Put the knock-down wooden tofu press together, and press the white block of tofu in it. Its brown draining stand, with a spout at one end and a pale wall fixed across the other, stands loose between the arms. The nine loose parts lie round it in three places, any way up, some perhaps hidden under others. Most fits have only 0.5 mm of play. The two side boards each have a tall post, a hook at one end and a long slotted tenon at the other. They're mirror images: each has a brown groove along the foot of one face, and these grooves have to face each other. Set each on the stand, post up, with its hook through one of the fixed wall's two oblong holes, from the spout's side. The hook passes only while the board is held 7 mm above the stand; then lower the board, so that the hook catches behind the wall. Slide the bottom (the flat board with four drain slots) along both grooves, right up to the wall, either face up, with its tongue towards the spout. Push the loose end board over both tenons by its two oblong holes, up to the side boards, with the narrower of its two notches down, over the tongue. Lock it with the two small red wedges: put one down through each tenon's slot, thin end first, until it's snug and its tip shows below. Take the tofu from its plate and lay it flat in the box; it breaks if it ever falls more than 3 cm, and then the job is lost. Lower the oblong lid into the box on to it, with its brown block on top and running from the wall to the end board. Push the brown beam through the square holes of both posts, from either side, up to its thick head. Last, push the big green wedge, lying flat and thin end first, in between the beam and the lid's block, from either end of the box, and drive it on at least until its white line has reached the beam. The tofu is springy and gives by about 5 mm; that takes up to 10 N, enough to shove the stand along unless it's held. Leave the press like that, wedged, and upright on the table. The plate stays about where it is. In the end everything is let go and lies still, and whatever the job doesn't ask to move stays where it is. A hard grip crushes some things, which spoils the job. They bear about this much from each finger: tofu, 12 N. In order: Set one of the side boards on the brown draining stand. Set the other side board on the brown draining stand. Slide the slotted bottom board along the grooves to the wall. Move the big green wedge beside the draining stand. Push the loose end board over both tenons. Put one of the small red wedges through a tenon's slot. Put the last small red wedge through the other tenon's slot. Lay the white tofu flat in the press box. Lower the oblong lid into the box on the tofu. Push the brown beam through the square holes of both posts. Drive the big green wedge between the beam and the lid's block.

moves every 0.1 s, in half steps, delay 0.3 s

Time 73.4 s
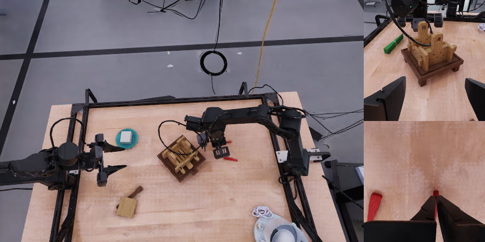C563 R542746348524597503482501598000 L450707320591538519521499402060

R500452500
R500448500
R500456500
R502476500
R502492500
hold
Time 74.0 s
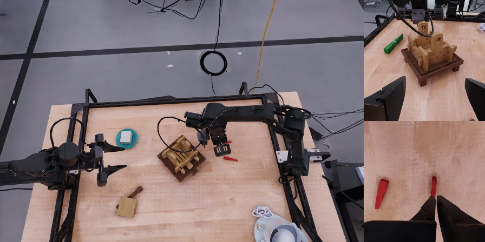C563 R542738348524597503482501598000 L450707320591538519521499402060

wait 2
R500500500500500498518
R500500498500500498518
R500500500500500500515
hold
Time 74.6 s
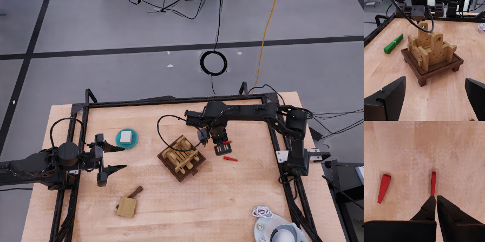C563 R542736348524597503482501598002 L450707320591538519521499402060

hold
hold
hold
R502524502502502496500
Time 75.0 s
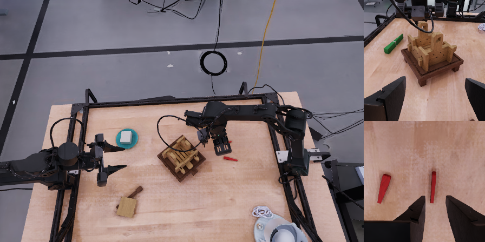C563 R542736348525597503482501598018 L450707320591538519521499402060

R504550504503502490500
R506558504503502490500
R506554502502500492500
R504536502
R504520502
R502506500500500500482
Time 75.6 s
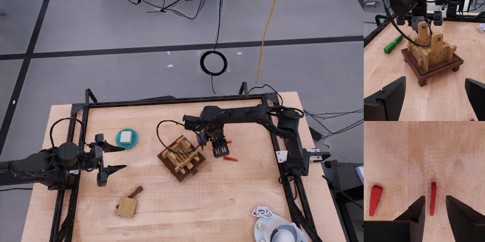C563 R543745349530595504483501599018 L450707320591538519521499402060

R502502500500500500482
R500502500500500500492
hold
hold
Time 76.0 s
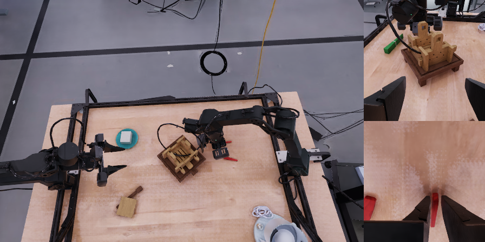C563 R543749349531595505483500598009 L450707320591538519521499402060

hold
R502476500
R502452500
R500446500
R500454500
R500474500
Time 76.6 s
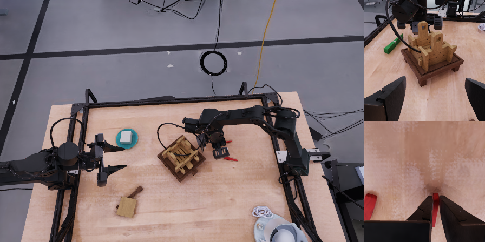C563 R543746349531595505483500598005 L450707320591538519521499402060

R500492500
hold
hold
hold
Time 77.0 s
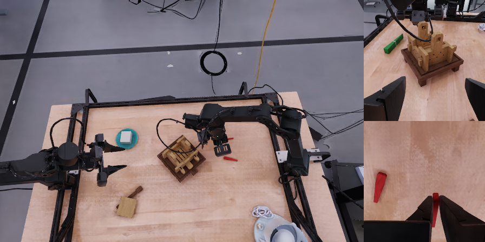C563 R544739349531595505483501599005 L450707320591538519521499402060

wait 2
R503488490512502505496
R505478478523504511496
R504460460542510529496
R499442448555514543496
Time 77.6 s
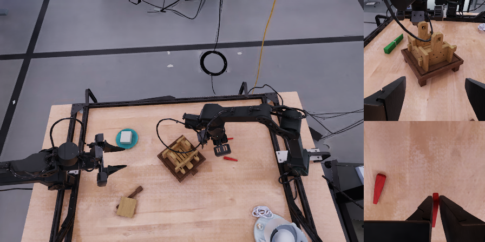C563 R544739349531595506483499599005 L450707320591538519521499402060

R482434437560522562496
R470434434558526574496
R448438435545526583496
R432444438537526590496
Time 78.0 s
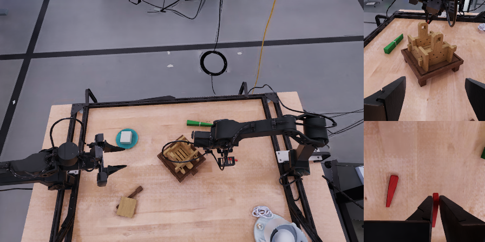C563 R544730340511593534493466594005 L450707320591538519521499402060

R411452443522526594496
R399456446514524597496
R387464451502522594496
R379470451496520594496
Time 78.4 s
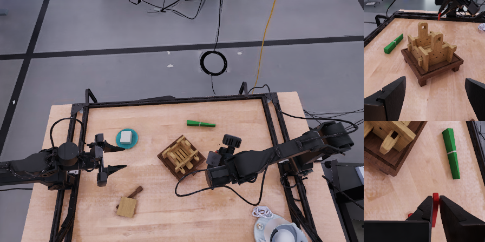C563 R532718327471572563536447577005 L450707320591538519521499402060

R392484463489516579496
R407496472488512563496
R444514493494506534496
R476526503499502510496
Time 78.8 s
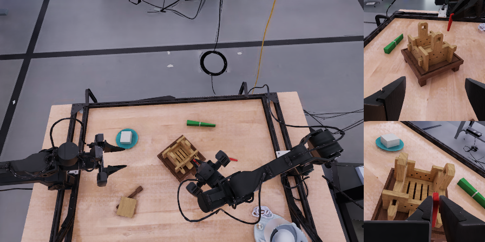C563 R510712317444542571571481568005 L450707320591538519521499402060

R494518506
R498506502
hold
hold
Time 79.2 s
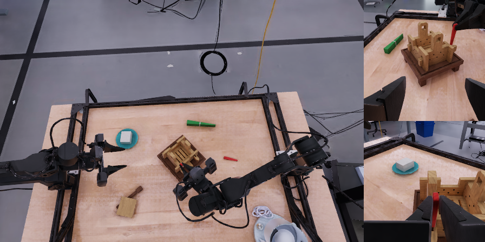C563 R500715315438532572576499565005 L450707320591538519521499402060

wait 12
R500502500
R500506500498502500496
R500506498
R500508500
R500508500
R502510500
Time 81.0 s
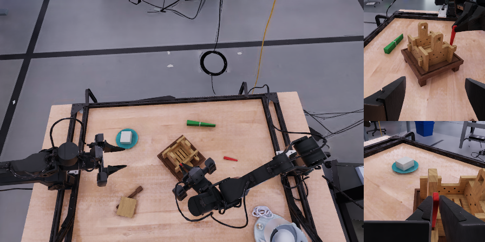C563 R499715315439532572576499565005 L450707320591538519521499402060

R502510500
R500510498
R500506500
R502504500
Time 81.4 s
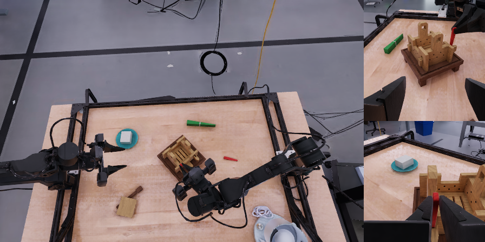C563 R500717315439533572576500565005 L450707320591538519521499402060

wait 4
R500514502
R496522502
R498526504
R500522504
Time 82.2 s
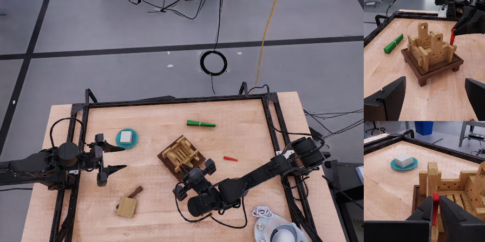C563 R500718315439533572576499565005 L450707320591538519521499402060

R502520502
R500518500
R500514500
R502512502
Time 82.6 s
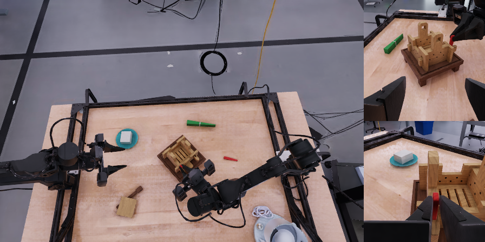C563 R499722316439532572576500565005 L450707320591538519521499402060

R502510500
R500510500
R500506502
R500500502
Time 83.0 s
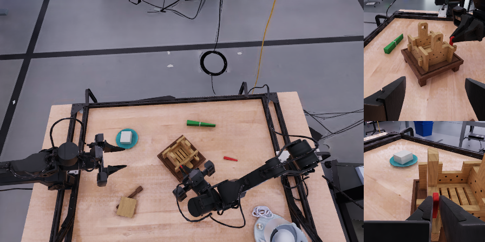C563 R499723316439531573577500564005 L450707320591538519521499402060

hold
hold
hold
hold
hold
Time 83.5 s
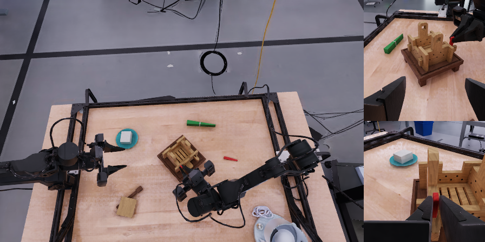C563 R499723316439532572576500564005 L450707320591538519521499402060

R500502500498500500514
R500502500500500500510
R502504502500500498507
hold
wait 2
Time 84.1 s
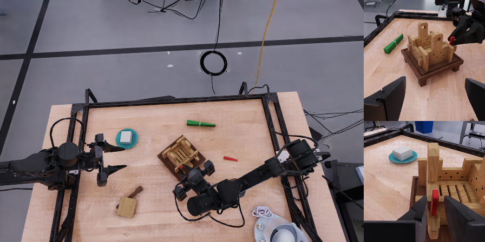C563 R499724316439533572576499565015 L450707320591538519521499402060

R507490488500500502500
R513482481500500504500
R538480468500500496500
R560482464501500488500
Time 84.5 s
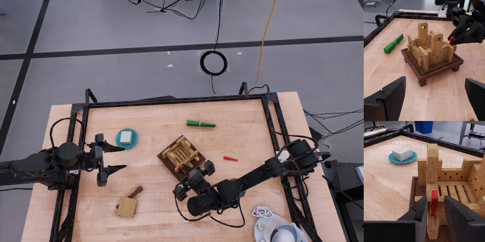C563 R500724316439533572576499565015 L450707320591538519521499402060

R595494492501494458500
R617506523498490432500
R628516544491486415506
R628522542483484411506
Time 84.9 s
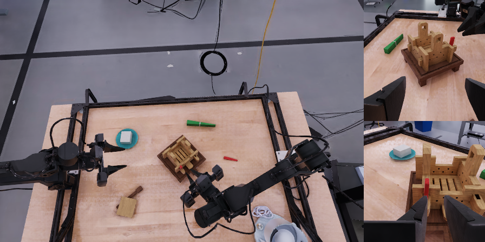C563 R509720310441537572576494565015 L450707320591538519521499402060

R612528543471484412507
R599534546463484412500
R575542547451484419500
R557548546440484426500
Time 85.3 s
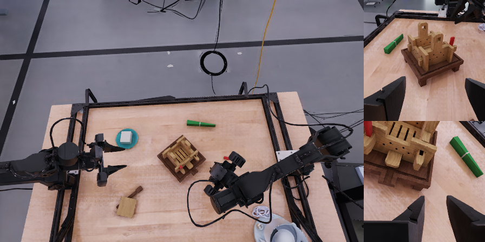C563 R533722317465570562557463574020 L450707320591538519521499402060

R530550542433488442500
R514552539433492452500
R502540528450498471500
R497528518467498484500
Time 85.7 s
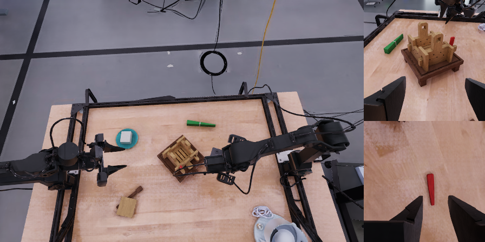C563 R547731327506596529529471591023 L450707320591538519521499402060

R496516508481500491500
R496510506486500495500
R498504502494500498500
hold
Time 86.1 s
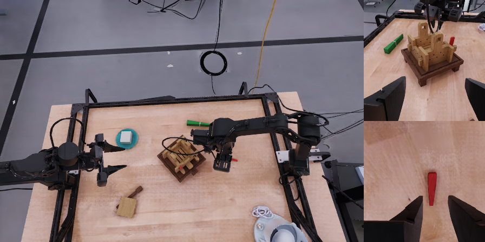C563 R547738332523597498524496597023 L450707320591538519521499402060

hold
hold
hold
hold
